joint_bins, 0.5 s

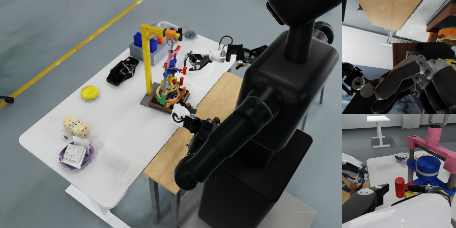R joints 26 -19 40 104 -83 -24 -32, 422 -26 255, 23 95 -22, 97 -24 -1, 30, tips -15 119 192, -16 175 200, -26 128 150, -48 134 143, -69 139 137. L joints -21 40 -21 -118 75 35 34, 317 87 164, 19 -95 -24, 95 24 -20, 19, tips 57 136 191, 60 178 200, 60 135 146, 80 139 136, 101 145 128. Camera -145 775 1143, 40 -48 -78, -77 -64 0

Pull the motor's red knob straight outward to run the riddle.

127 137 130 123 121 131 126 94 128 128 128 128 128 128 128 128 128 128 128 128 128 128 128 128 128 128 128 128 128 128 0 128 128 128 128 128 128 128 128 128 128 128 128 128 128 128
